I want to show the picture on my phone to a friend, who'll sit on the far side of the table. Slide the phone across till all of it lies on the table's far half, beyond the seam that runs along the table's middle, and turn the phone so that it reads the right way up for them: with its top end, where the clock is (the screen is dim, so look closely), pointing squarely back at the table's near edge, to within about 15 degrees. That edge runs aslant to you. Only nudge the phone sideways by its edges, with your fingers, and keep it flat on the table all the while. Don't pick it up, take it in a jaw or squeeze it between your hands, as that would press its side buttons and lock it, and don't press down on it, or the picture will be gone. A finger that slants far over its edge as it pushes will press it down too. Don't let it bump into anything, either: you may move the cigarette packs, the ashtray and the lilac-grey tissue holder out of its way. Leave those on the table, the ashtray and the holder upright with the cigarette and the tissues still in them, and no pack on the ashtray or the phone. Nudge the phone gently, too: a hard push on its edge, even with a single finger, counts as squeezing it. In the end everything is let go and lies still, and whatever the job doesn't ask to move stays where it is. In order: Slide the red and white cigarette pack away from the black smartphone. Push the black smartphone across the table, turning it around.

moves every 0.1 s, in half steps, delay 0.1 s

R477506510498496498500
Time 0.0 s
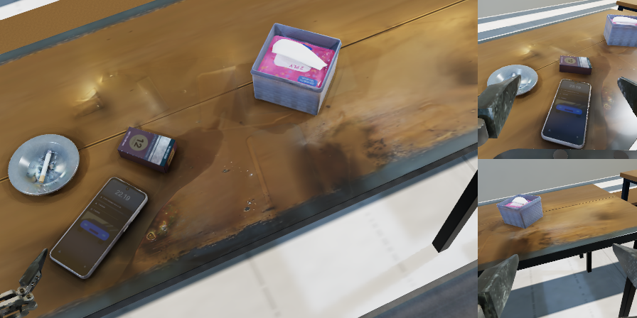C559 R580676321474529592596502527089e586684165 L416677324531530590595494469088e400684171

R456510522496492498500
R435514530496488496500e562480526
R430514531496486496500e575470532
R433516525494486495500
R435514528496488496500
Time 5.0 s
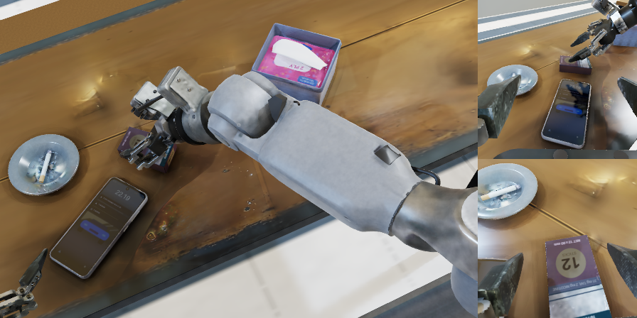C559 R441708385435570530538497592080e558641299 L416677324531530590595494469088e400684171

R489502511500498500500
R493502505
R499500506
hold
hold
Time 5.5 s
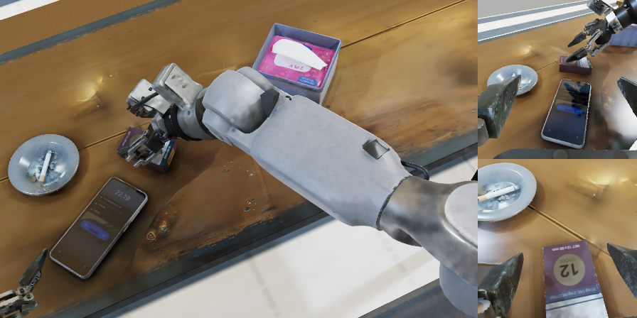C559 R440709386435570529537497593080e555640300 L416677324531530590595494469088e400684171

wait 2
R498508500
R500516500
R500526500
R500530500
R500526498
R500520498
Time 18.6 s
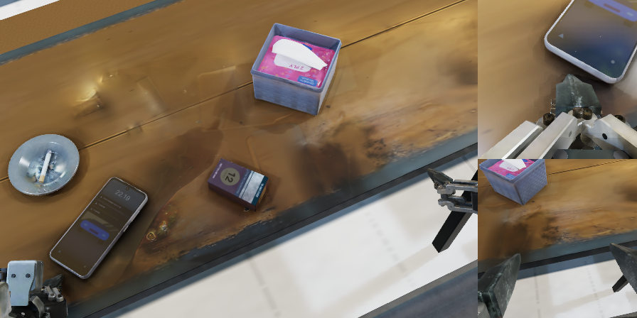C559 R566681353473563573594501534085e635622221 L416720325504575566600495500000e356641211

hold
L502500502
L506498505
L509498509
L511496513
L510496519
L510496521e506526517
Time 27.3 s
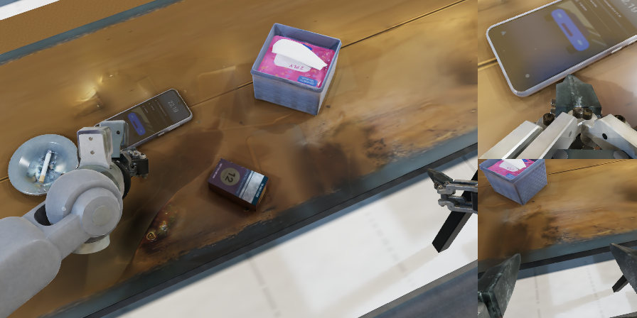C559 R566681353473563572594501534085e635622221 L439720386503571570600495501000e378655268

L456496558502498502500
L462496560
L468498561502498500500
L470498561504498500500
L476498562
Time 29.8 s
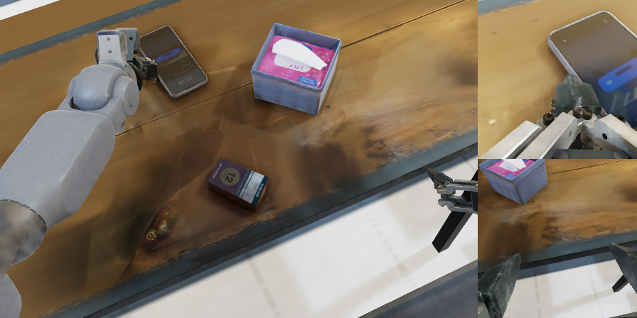C559 R566681353473563572594501534085e635622221 L440720439504564576600496498000e417650296

L500494504
L498496502
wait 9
L496492498
L492484495
L493472491502500498514
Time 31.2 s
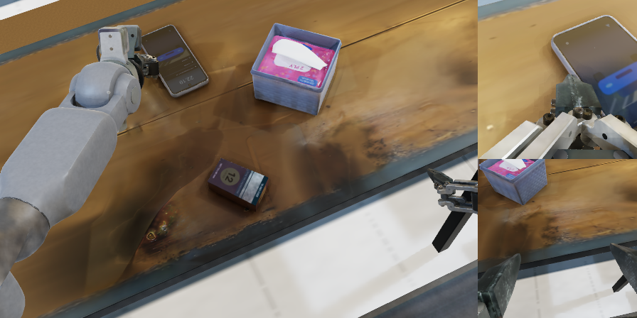C559 R566681353473563572594501534085e635622221 L440719440504564577600497498000e417650296

L497462486502500498508
L502454478500502498517
L509448475500502498512
L511444471500502498527
L516444465500502500521
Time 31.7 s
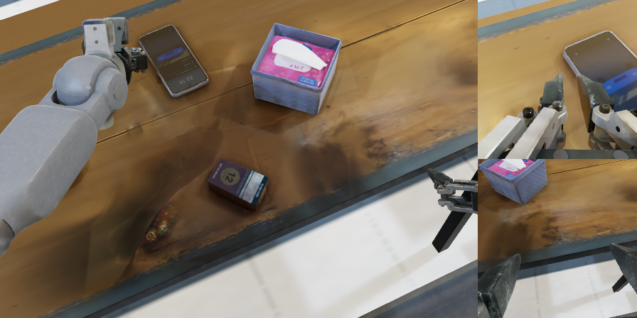C559 R566681353473563572594501534085e635622221 L437709435503563577600496499018e406647293

L514444463500502500532
L516444463500504498522
L512444465500502498532
L509444467500502498522e463468486
L513452471500502498526e469466489
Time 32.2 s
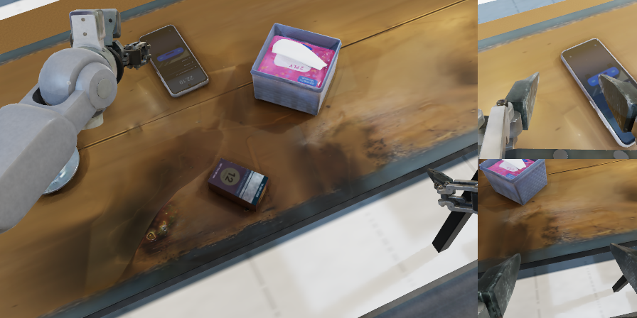C559 R566681353473563572594501534085e635622221 L438696426503564577600496499062e396644288

L505458474502502502516
L508474481500502500514
L505484486498502500508
L505492494e494482499
L502496498e496484500
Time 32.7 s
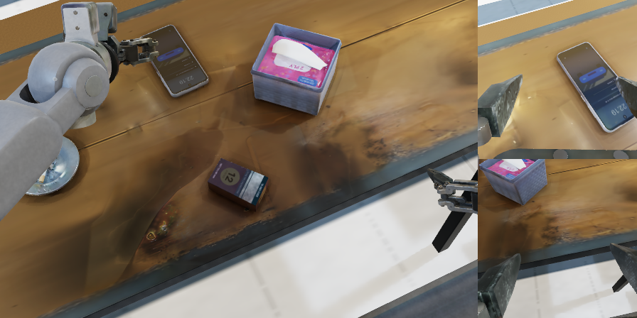C559 R566681353473563572594501534085e635622221 L439688422504564577600496498086e391639286

hold
hold
hold
hold
hold
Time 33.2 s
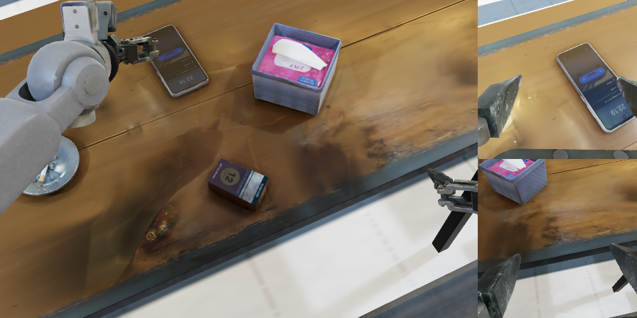C559 R566681353473563572594501534085e635622221 L439688421504564577600496498087e391637286

hold
hold
hold
hold
hold
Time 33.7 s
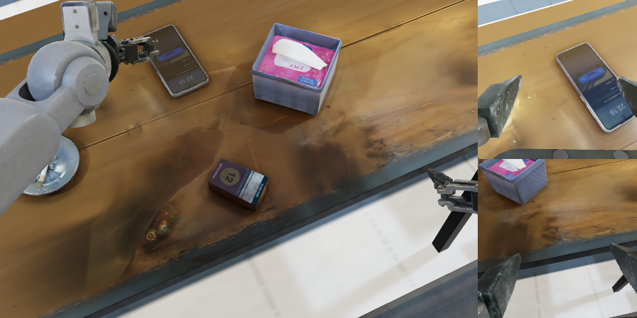C559 R566681353473563572594501534085e635622221 L439688421504564577600496498087e391637286

hold
hold
hold
hold
hold
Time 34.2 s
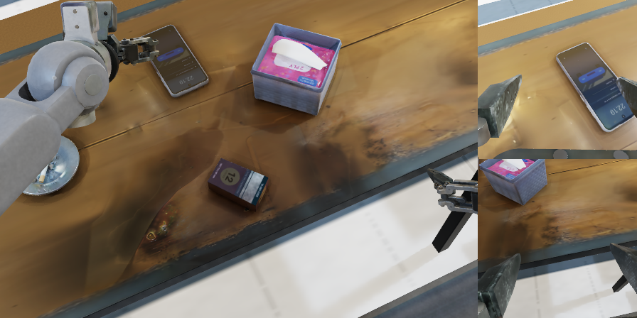C559 R566681353473563572594501534085e635622221 L439688421504564577600496498087e391637286

done
